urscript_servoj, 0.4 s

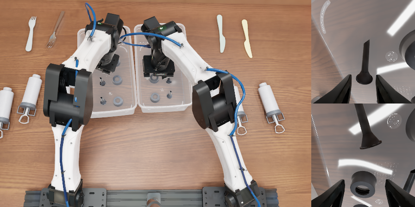R joints 29 147 128 -73 -8 22, 420 -4 20, -9 11 -99, 8 -99 -12, 55. L joints -12 136 107 -63 -18 2, 450 201 21, 5 30 -95, -24 -92 -30, 32. Camera 22 35 892, 32 -4 -95, -1 -100 4
servoj([0.5029, 2.5573, 2.2424, -1.2811, -0.1360, 0.3918]) # right
rq_move(105) # right
servoj([-0.2094, 2.3702, 1.8735, -1.0912, -0.3062, 0.0263]) # left
rq_move(167) # left

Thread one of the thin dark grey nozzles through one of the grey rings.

servoj([0.5049, 2.5599, 2.2426, -1.2798, -0.1339, 0.3938]) # right
rq_move(154) # right
servoj([-0.2070, 2.3699, 1.8567, -1.0739, -0.3024, 0.0287]) # left
rq_move(216) # left
